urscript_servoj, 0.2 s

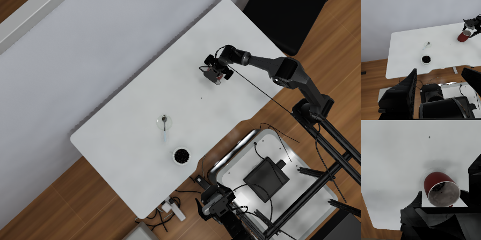R joints 20 143 -103 -1 54 -80, 452 -155 91, 0 0 -100, 99 15 0, 100. L joints 2 1 -28 -5 73 10, 89 294 360, 71 -5 -70, -12 -99 -5, 100. Camera 314 236 1364, 6 -6 -100, -68 -73 0
servoj([0.3496, 2.4990, -1.7925, -0.0177, 0.9395, -1.4015]) # right
rq_move(0) # right
servoj([0.0407, 0.0231, -0.4839, -0.0953, 1.2823, 0.1686]) # left
rq_move(0) # left

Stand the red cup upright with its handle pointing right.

servoj([0.3439, 2.5135, -1.7671, -0.0189, 0.8852, -1.3955]) # right
